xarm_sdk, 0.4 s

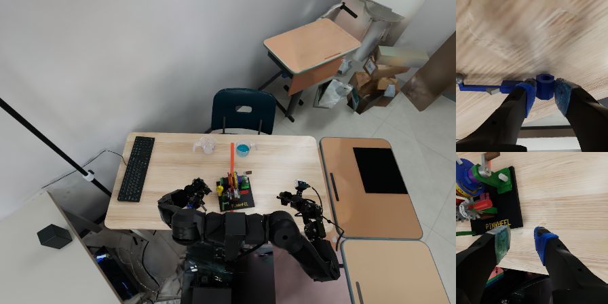R 216 -236 211, 58 33 -75, -1 -91 -41, 22. L 199 203 17, -26 22 -94, -72 -69 4, 17. Camera -172 31 1268, 50 0 -87, 3 -100 2
right.set_servo_cartesian([216.4, -236.4, 211.1, -151.6, -31.7, -16.3])
right.set_gripper_position(203)
left.set_servo_cartesian([198.6, 202.7, 17.2, 177.7, 19.8, -46.9])
left.set_gripper_position(162)

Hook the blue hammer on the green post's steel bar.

right.set_servo_cartesian([216.6, -236.2, 211.4, -151.5, -31.8, -16.3])
right.set_gripper_position(211)
left.set_servo_cartesian([197.4, 201.2, 40.9, 178.1, 13.5, -46.5])
left.set_gripper_position(0)
